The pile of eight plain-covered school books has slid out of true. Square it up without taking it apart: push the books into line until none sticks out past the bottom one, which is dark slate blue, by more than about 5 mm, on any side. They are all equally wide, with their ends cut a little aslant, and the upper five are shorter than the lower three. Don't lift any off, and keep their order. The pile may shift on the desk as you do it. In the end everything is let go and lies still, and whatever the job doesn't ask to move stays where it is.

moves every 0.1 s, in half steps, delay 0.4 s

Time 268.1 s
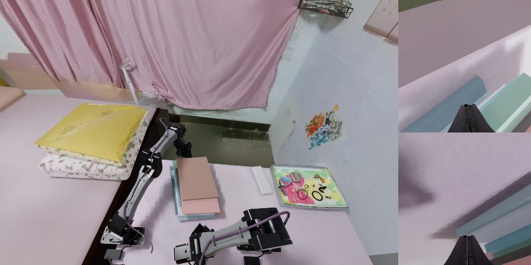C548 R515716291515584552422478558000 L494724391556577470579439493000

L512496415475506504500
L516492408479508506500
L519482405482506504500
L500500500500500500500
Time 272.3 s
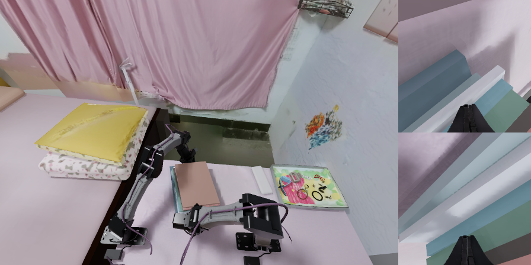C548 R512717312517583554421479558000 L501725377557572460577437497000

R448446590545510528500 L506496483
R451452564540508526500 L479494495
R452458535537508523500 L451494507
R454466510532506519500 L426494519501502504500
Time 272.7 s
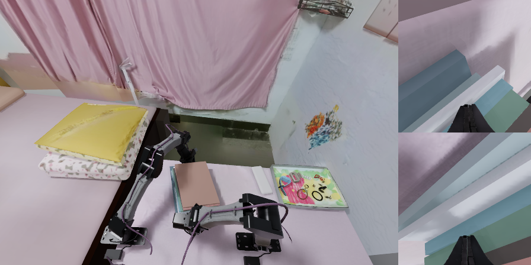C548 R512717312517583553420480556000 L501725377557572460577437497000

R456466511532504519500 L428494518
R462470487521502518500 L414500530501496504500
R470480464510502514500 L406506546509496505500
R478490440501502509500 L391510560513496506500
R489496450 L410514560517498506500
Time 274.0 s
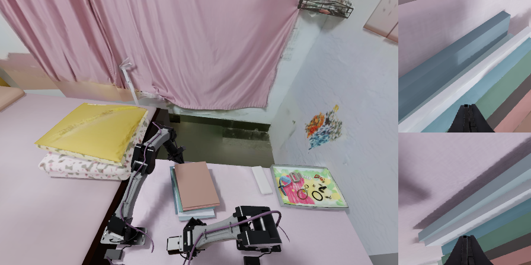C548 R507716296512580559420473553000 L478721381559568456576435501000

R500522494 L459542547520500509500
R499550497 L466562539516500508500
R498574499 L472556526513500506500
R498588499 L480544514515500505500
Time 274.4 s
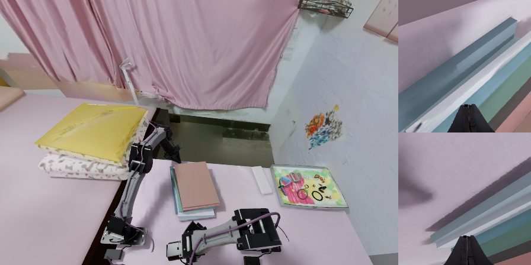C548 R508717294513581557420475555000 L476722382559569457576435499000

R494562500498500506500 L487528521520500503500
R487534506497500509500 L493514521527500501500
R482510515499500510500 L499498516529500501500
R484504528498500506500 L501494511529500501500
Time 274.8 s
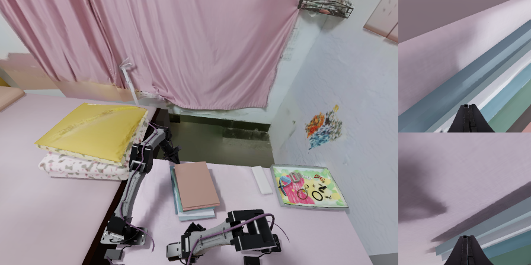C548 R509725294517580557420477556000 L473727380556568453578437502000

R486502535 L502492507522500503500
R486500529 L500492506517500506500
R485498525499496504500 L501492503513500506500
R485496520499494504500 L503492499511502506500
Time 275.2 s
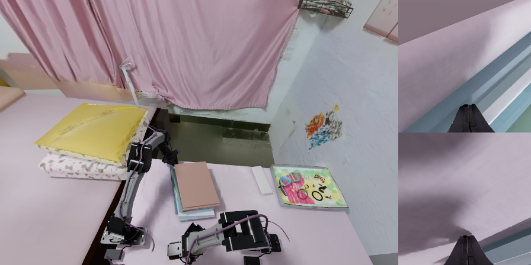C548 R508729296516581556422476557000 L472730379558570458577436500000

R483494520500496506500 L504490495509502505500
R484494516500496506500 L504490495509502505500
R482492515502496507500 L504490489504502506500
R482490515506496508500 L504490482500502506500
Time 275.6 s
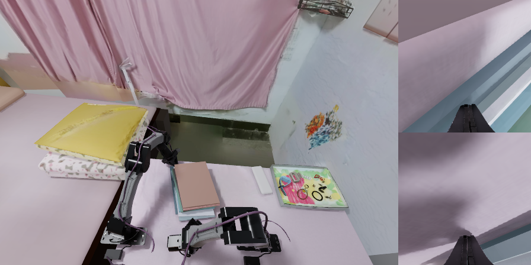C548 R508729301517581556422477558000 L473730379558571460577436498000

R479488518509496510500 L506488477496504507500
R478486520509496510500 L506488475496504507500
R478486520509496510500 L506488475496504507500
R478486520509496510500 L506488475496504507500
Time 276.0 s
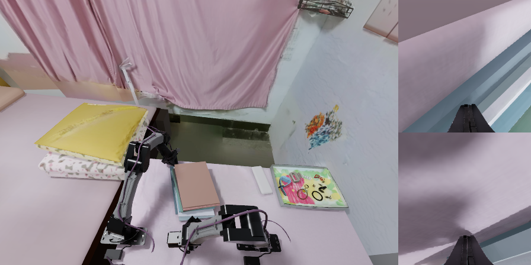C548 R507729302517581556422477558000 L473730380558571462576436497000

R479488518509498510500 L506488477496504507500
R478488520509498511500 L506488475496504507500
R479488518509498511500 L506488475496504507500
R481488519509498511500 L506488477496504507500
R481486519509500510500 L506488477496504507500
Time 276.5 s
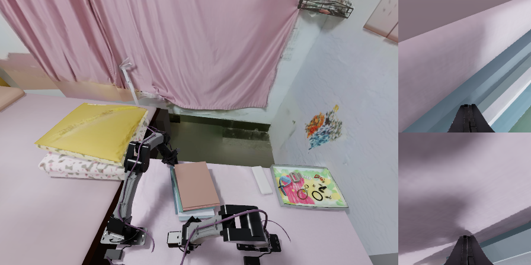C548 R507729302517581556421477557000 L473730380558571462576436497000

R481486519509500511500 L506488475496504507500
R481488519509500511500 L506488477496504507500
R481488519509500511500 L506488477496504507500
R482488517509500511500 L506488477496504507500
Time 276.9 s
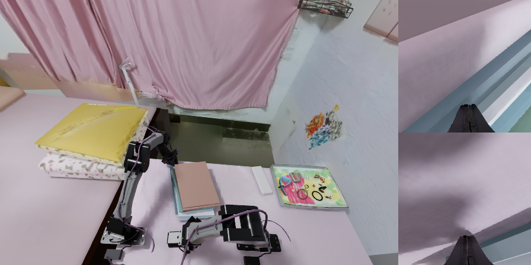C548 R507729302517581556421478557000 L473730380558571462576436497000

R482488517509500511500 L506488475496504507500
R483488518509500511500 L506488477496504507500
R482488517509500511500 L506488477496504507500
R482488517509500511500 L506488475496504507500
R482488517509502510500 L506488475496504507500
R483488518509502510500 L506488477496504507500
R482488517509502511500 L508484458487504508500
R482488517509502511500 L509482442478506509500
R482488517509502510500 L511478430471508509500
R482488517509502510500 L511476417465508509500
R482488517509500510500 L509476410467508510500
R482488517509502511500 L507476405467508510500
R483488518509502510500 L507476405470508509500
R483488518509502510500 L507476411474508508500
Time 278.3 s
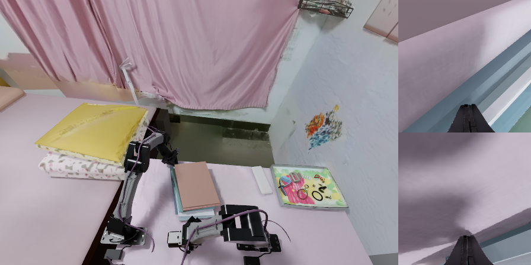C548 R507729302517581556420478556000 L472730379558571461577436497000

R483488518509502510500 L507476418475506506500
R483488518509502510500 L508476414472506507500
R481484525513502511500 L508474408465508509500
R478480533519502513500 L509472399459508509500
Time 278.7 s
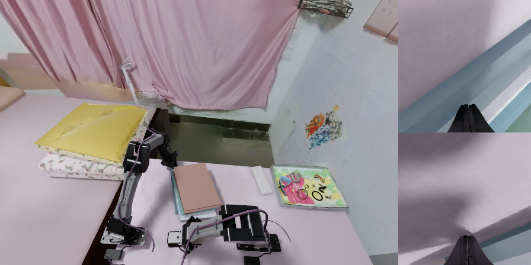C548 R507729302517581556420478556000 L472729375557571458577437499000

R478480533519502513500 L509472399456508511500
R478480533519502513500 L509470398456508511500
R478480533519502513500 L509470399456508511500
R478480533519502513500 L509470399456508511500
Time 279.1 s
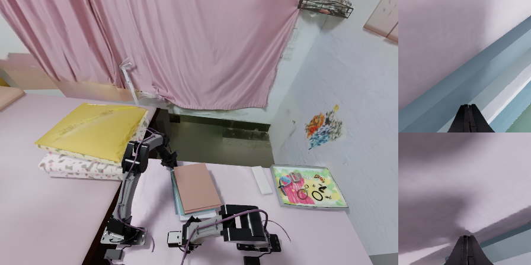C548 R507729302517581556420478556000 L472729375558572461577436497000

R478480533519502513500 L509470399456508511500
R478480533519502513500 L509470399456508511500
R506482521515502511500 L516474427463508509500
R534486512511500510500 L523476457468506508500
R562488504510500508500 L529480482472506507500
R560490503508500501500 L529482484476502502500
R578494495504502493500 L530488510490498499500
R585500485499502489500 L527496539503494499500
R608504475496502488500 L532500568511494498500
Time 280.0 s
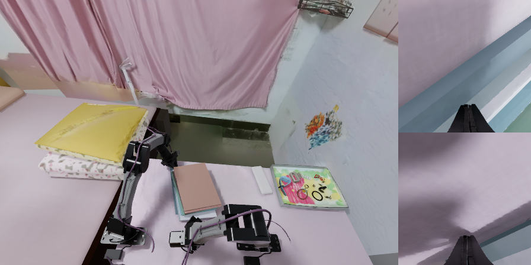C548 R509728302510582556422471556000 L473728375554572456579439498000

R581504473493502489500 L522506567516494497500
R548504482492502493500 L509510581523488499500
R520506492494502494500 L500508580524484504500
R517508499492502493500 L501506602532482505500
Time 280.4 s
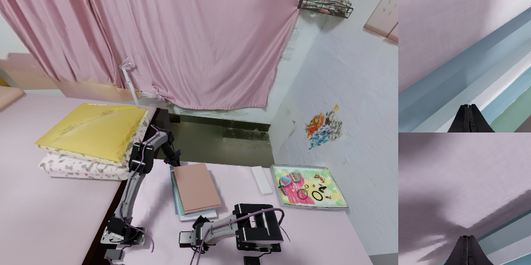C548 R520728303511580558422470556000 L478726377553569452579439499000

R513508506492500493500 L496510585528486503500
R511508512492498493500 L488512559520488505500
R506502515499498496500 L482514530508490507500
R501494522509498499500 L480514527508492507500
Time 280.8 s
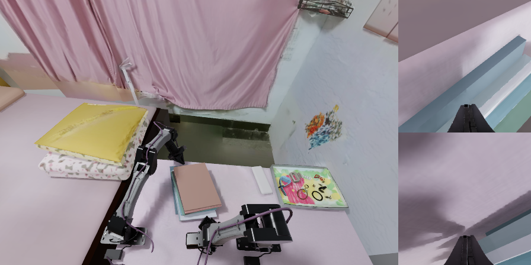C548 R523727303512580558423471556000 L482727387556573460578437495000

R501492522511498499500 L482532530509494505500
R501492522511500499500 L485544537512496502500
R502492520512500502500 L492542518508500501500
R502492520512502502500 L498538499503504499500
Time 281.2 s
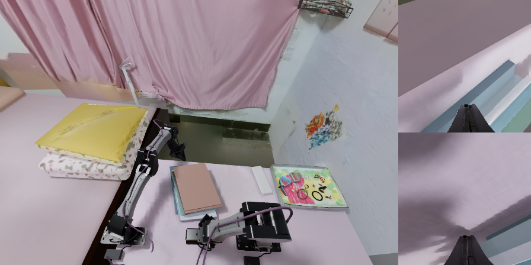C548 R523728304513582555422474557000 L483728389556574463578438496000

R501492522512502502500 L503524486
R502492520512502502500 L508508496514504496500
R502492520512502502500 L506508508522504499500
R502492520512502502500 L505508510521504501500
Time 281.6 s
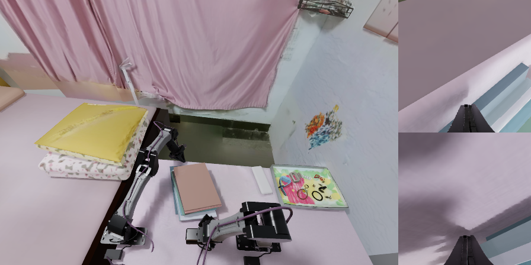C548 R523728304513582555421474556000 L482733387556572459579439500000

R502492520512502502500 L507506504518504502500
R504492520512502502500 L509506499516504503500
R502492520512502502500 L509504492513504504500
R504492520512502502500 L509506486507506504500
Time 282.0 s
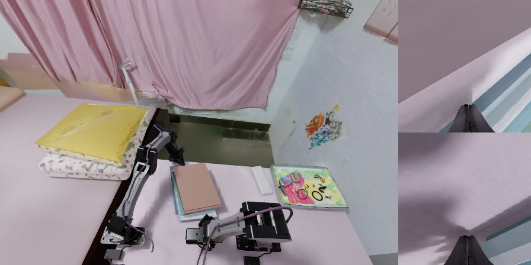C548 R523728304513582555421474556000 L482733384558570459577437501000

R504492520512502502500 L510508482502506507500
R504492520513502500500 L510510476497508508500
R504492520511502499500 L509510473497508508500
R502492520512502502500 L509510473497508508500
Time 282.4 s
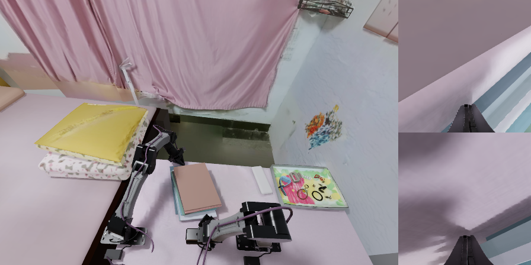C548 R523728304513582555421474556000 L482733385559571462577436498000

R502492520512502502500 L509510473497508508500
R501492522512502502500 L509510473497508508500
R502492520512502502500 L509510473497508508500
R502492520512502502500 L509510473497508508500
R502492520512502502500 L509510473497508508500
R502492520512502502500 L509510473497508508500
R502492520512502502500 L509510473497508508500
R502492520512502502500 L509510473497508508500
R504492520513502500500 L509510473497508508500
R502492520512502502500 L509510473497508508500
R502492520512502502500 L509510473497508508500
R501492522512502502500 L509510473497508508500
R497480539524502504500 L509510473497508508500
R495466558538502506500 L509510473497508508500
R495464564542504506500 L509510473497508508500
R494460568544504507500 L509510473497508508500
R495460570542504506500 L509510473497508508500
R495460572542504506500 L509510473497508508500
R495462572540502507500 L509510473497508508500
R493462570540502507500 L509510473497508508500
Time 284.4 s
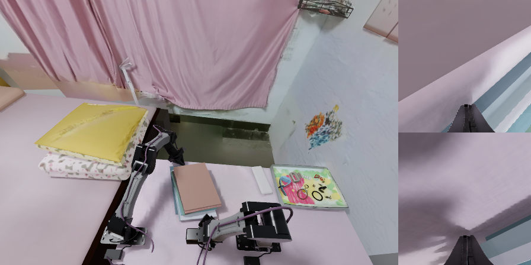C548 R523728304512582556422473556000 L482733385559571462577436498000

R492462567538502506500 L508510475496506507500
R493462565538502506500 L508510475496506507500
R491462564535502508500 L508510475494506506500
R492462563535502508500 L508510475494506506500
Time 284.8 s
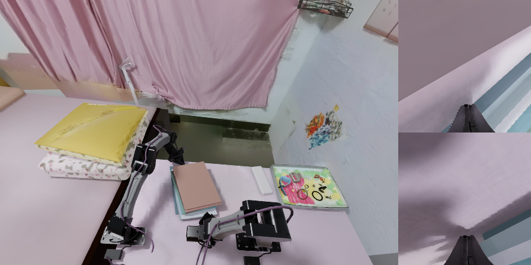C548 R524728307513581558422472556000 L482733384558572462577436497000

R490462562535502510500 L508508475494506506500
R488462561535502510500 L508508475494506506500
R488462559535502510500 L508508475494506506500
R486462561533504509500 L508508475494504506500
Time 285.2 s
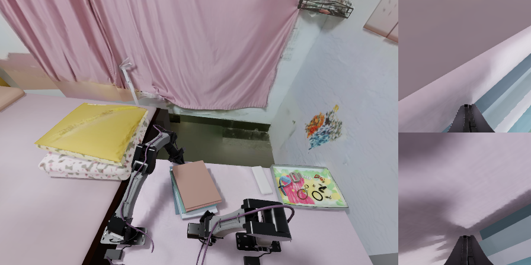C548 R525728310513580558422472556000 L482733384558572462577437497000

R484462560532504511500 L508508475494504504500
R484462560532504511500 L508508475494504504500
R481460557532502513500 L510512459487506508500
R479460556533502513500 L510516444480508510500
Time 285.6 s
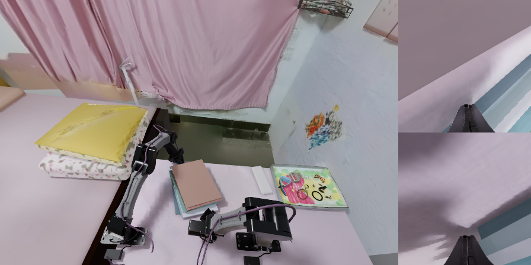C548 R526728312514579559422472556000 L482733384558573462577437497000

R478460554533502513500 L510516444480508510500
R474458550533502513500 L508516446480508510500
R473458548533504515500 L510516446480508510500
R473458548533504515500 L510514446480508510500
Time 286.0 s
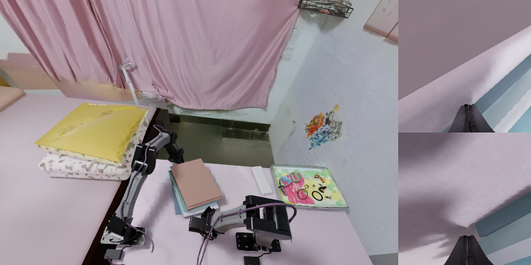C548 R527728314515579560422472556000 L482733384558573463577437496000

R473458548533504515500 L510516446480508510500
R473458548533504515500 L510516446480508510500
R473458548533504515500 L510514446480508510500
R474458546533504515500 L510514446480508510500
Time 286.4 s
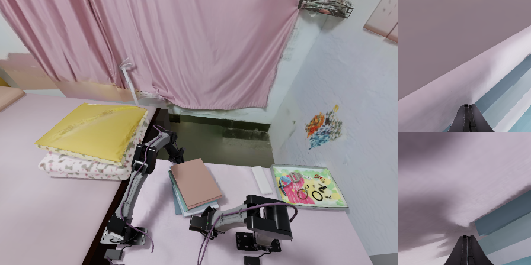C548 R527728315515579560422472556000 L482733384557573462578437496000

R448466529529502514500 L510510459485506508500
R424472512524500510500 L510504472490504503500
R414474505522500510500 L510500478493504502500
R393478491514500513500 L510500476492504504500
R379482478507500522500 L510502476492504504500
R367488470503500528500 L510502476492504504500
R350498458499498535500 L512502477492504504500
R369504451495500528500 L510502476492504504500
R407510452493502515500 L510502476492504504500
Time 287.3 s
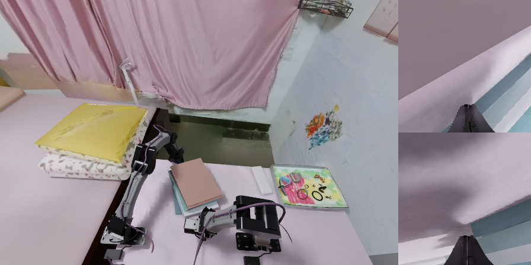C548 R525726314526574562419482556000 L482733384557573462578437496000

R427518446488504504500 L510502476492504504500
R447520444486504497500 L510502476492504504500
R459524442484504492500 L510502476492504504500
R477524444482502490500 L510502476492504504500
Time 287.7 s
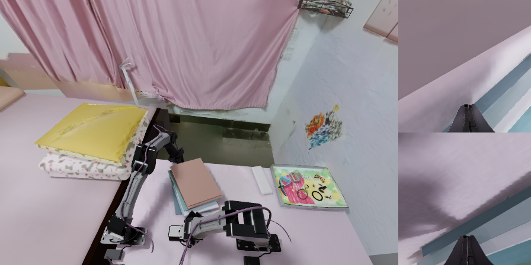C548 R502725308511577562421469553000 L482733384557573462578437496000

R501524465484502486500 L510500476493504502500
R518522483487502483500 L510502476492504504500
R525522487489502484500 L510502476492504504500
R522522493488502485500 L510502476492504504500
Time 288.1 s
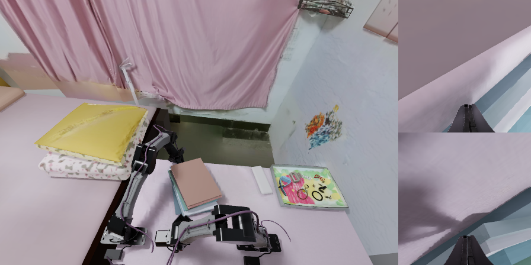C548 R489726304508579561423466554000 L482733384557573462578437496000

R518522496488500485500 L510502476492504504500
R516522497488500485500 L510502476492504504500
R516522495490500486500 L510502476492504504500
R513518500493500489500 L510502476493504502500
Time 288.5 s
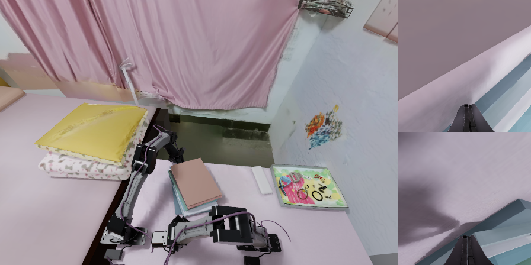C548 R489726304509579560423467555000 L482733384557573462578437496000

R511516506499500491500 L510502476492504504500
R509514511501502492500 L510502476492504504500
R508514513502502494500 L510502476492504504500
R509514511502502494500 L510502476492504504500
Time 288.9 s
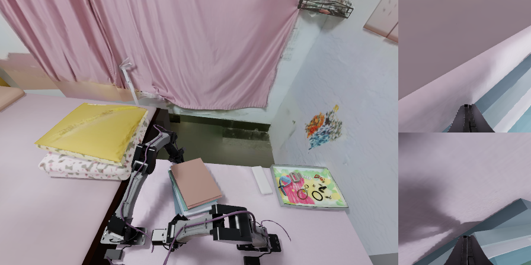C548 R489726305510581558422470555000 L482733384557573462578437496000

R509514511502502494500 L510502476493504502500
R509514511502502494500 L510502476493504502500
R509514511502502494500 L510502476492504504500
R509514511502504494500 L510502476492504504500
R509514511502504494500 L510500476492504504500
R509514511502504494500 L510502476493504502500
R509514511502504494500 L510502476492504504500
R509514511502504494500 L510502476492504504500
R509514511502504494500 L510502476492504504500
R509514511502504494500 L510502476492504504500
R509514511502504494500 L510502476493504502500
R509514511502504494500 L510502476492504504500
R520504486498502493500 L510502476492504504500
R529494457496502492500 L510502476492504504500
R537488441492502491500 L510502476493504502500
R538490445492502491500 L510502476492504504500
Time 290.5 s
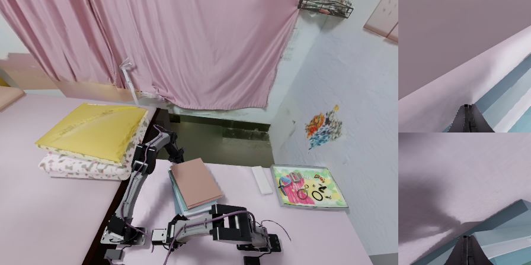C548 R489726305510581558422470555000 L482733384557573462578437496000

R532492454492500491500 L510502476492504504500
R528492467492502493500 L510502476493504502500
R527492471492502493500 L510502476493504502500
R525516475491502495500 L510502476492504504500
R522538478491502495500 L510502476492504504500
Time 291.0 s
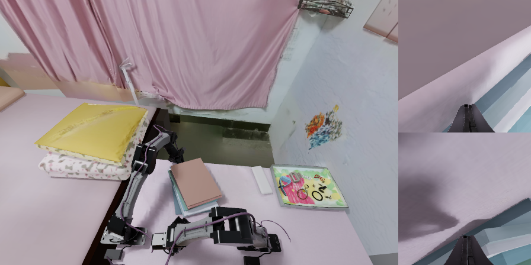C548 R490725301511580559422471555000 L482733384557573463578437496000

R518536479491502495500 L510502476492504504500
R506528483491500497500 L510500476493504502500
R504524489491500497500 L510502476492504504500
R504520501491500495500 L510502476492504504500
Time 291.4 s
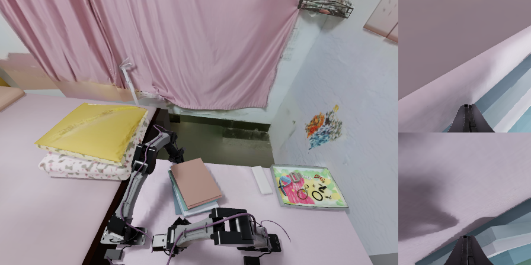C548 R493726301513580559422472556000 L482733384557573463578437496000

R503518510492500493500 L510502476492504504500
R506518508492500493500 L510502476493504502500
R502516507492498493500 L510502476492504504500
R499514504492496493500 L510502476492504504500
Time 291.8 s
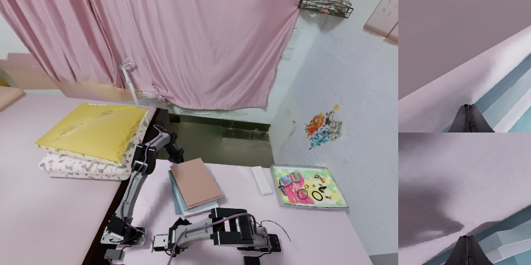C548 R492727301511580559423470556000 L482733384557573463578437496000

R497512503492496493500 L510502476493504502500
R497512503493496496500 L510502476493504502500
R494508506497498497500 L510502476492504504500
R492506512500498500500 L510502476492504504500
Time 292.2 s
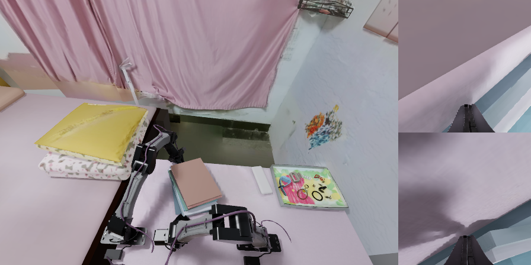C548 R492727305513580558423471557000 L482733384557573463578437496000

R490504518504500501500 L510502476492504504500
R490502518 L510502476492504504500
R490502518506500502500 L510502476493504502500
R490502518506500502500 L510502476493504502500
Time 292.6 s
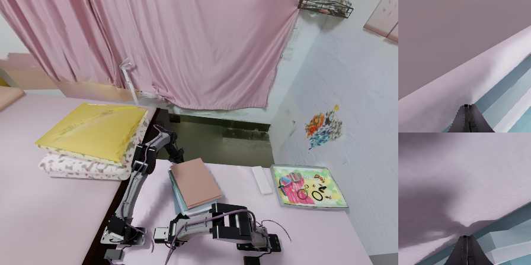C548 R492727305514581557422474556000 L482733384557573463578437496000

R490502518506500502500 L510502476492504504500
R490502518506502502500 L510502476492504504500
R490502518506502502500 L510502476492504504500
R490502518506502502500 L510502476493504502500
R490502518506502502500 L510502476493504502500
R490502518506500502500 L510502476492504504500
R490502518506500502500 L510502476492504504500
R490502518506500502500 L510502476492504504500
R490502518505502504500 L510502476493504502500
R490502518507502504500 L510502476492504504500
R490502518507502504500 L510502476492504504500
